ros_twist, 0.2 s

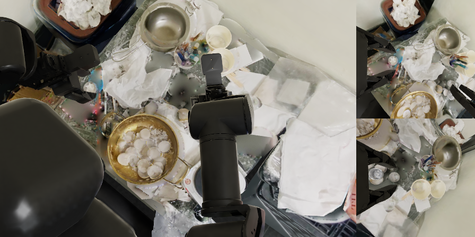R 448 -22 42, 23 27 -93, 75 -67 0, 56. L 267 250 53, 30 -20 -93, -54 -84 0, 57. Camera 133 -174 1351, 16 14 -98, 64 -77 0

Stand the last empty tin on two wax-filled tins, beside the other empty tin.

right_twist: {linear: {x: 0.008, y: -0.010, z: 0.001}, angular: {x: -0.02, y: -0.01, z: 0.01}}
right_gripper: {position: 0.057}
left_twist: {linear: {x: -0.002, y: 0.004, z: -0.027}, angular: {x: 0.00, y: 0.00, z: 0.00}}
left_gripper: {position: 0.057}
